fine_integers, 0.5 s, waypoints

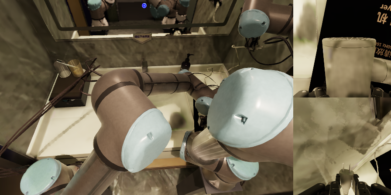R 445 -525 372, 13 -49 -86, -70 57 -43, 26. L 221 -363 22, -13 0 -99, 1 -100 0, 66. Camera -115 9 777, 60 -5 -80, -7 -100 1
44537,-52498,37170,11699,-27112,8008,2587,22111,-36260,2230,31310,108,-2037,6601

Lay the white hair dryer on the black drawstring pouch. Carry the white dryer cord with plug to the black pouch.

44523,-52527,37144,11696,-27113,8010,0,22575,-36044,6248,30476,23,-2023,8760
